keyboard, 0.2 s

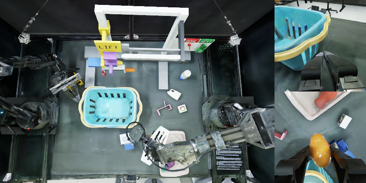R 92 751 -114, -6 100 6, -53 2 -85, 36. L -261 799 79, 50 22 -84, -86 0 -51, 0. Camera 899, 3 99 14, 100 -3 0

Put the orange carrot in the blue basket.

R> a25 r9 w12 x36
